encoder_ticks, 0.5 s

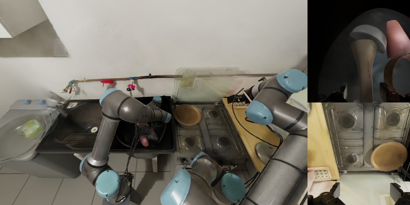R joints 44 -128 110 -95 -71 -41, 369 -372 441, 49 -3 -87, 2 100 -2, 87. L joints 57 -49 100 -125 -90 -52, 531 114 -89, -23 15 -96, -29 93 21, 61. Camera -106 58 970, 66 4 -75, 3 -100 -2
2550,595,3302,969,1245,1580,87,2693,1494,3183,622,1020,1457,61

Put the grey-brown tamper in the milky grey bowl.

2550,595,3302,969,1245,1580,87,2711,1580,3033,828,997,1430,50
